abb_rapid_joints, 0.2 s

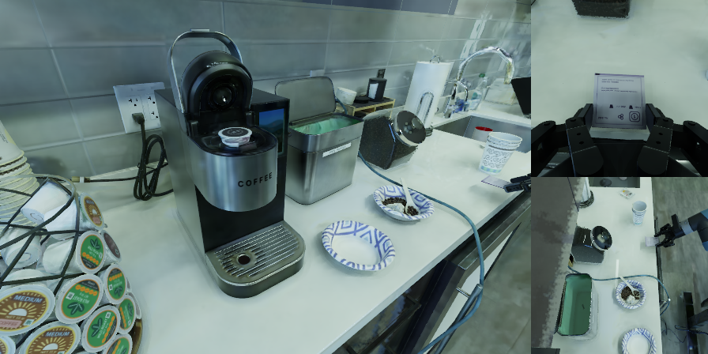R joints -246 -69 132 -174 -45 -61, 481 -312 57, 75 7 -66, 8 -100 -1, 57. Camera 332 640 435, 73 -47 -49, -54 -84 1
MoveAbsJ [-245.6,-68.9,132.2,-173.8,-44.8,-61.5], vmax, fine, tool0;
g_MoveTo 57.2;

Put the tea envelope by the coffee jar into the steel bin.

MoveAbsJ [-230.7,-70.5,120.6,-165.9,-54.3,-48.2], vmax, fine, tool0;
g_MoveTo 17.3;
